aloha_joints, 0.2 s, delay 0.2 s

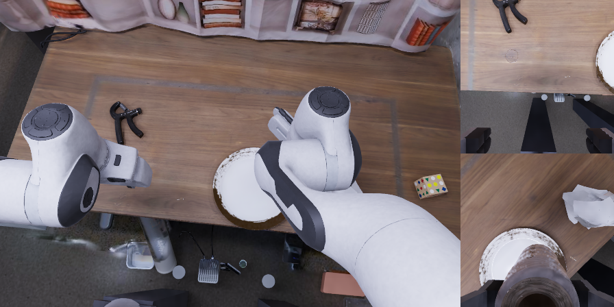R joints 8 -7 3 -145 1 137 101, 442 -165 240, 0 0 -100, -72 -70 0, 50. L joints 1 -37 0 -160 0 120 45, 322 254 307, -4 1 -100, 1 -100 -1, 78. Camera 147 -28 1020, 35 3 -94, 10 -100 0
[0.010, -0.654, -0.004, -2.785, 0.004, 2.091, 0.778, 1.00, 0.140, -0.125, 0.052, -2.526, 0.013, 2.396, 1.766, 0.64]

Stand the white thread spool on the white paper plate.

[0.010, -0.654, -0.004, -2.785, 0.004, 2.091, 0.778, 1.00, 0.186, -0.139, 0.117, -2.580, 0.023, 2.443, 1.893, 0.54]
